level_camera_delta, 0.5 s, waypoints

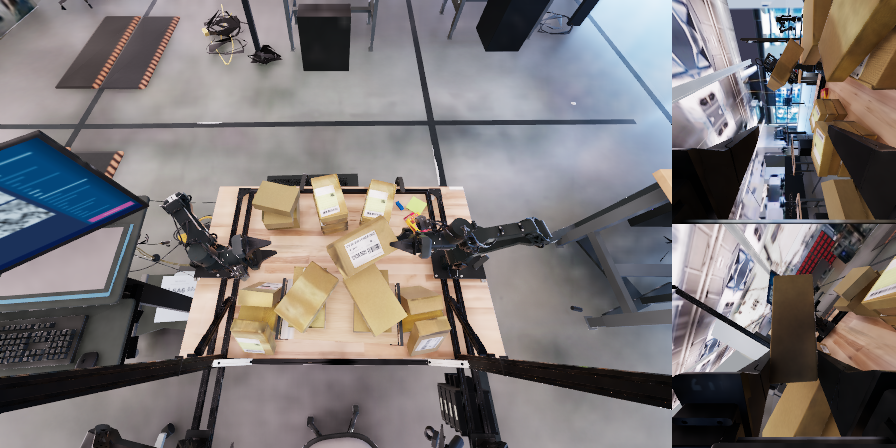R 166 716 276, -100 -4 -5, -6 83 55, 43. L -212 741 269, 97 1 25, -1 100 0, 78. Camera 1051, -1 90 43, 100 1 0

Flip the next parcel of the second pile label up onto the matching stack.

R512506587594555461482 L502502498501501502501
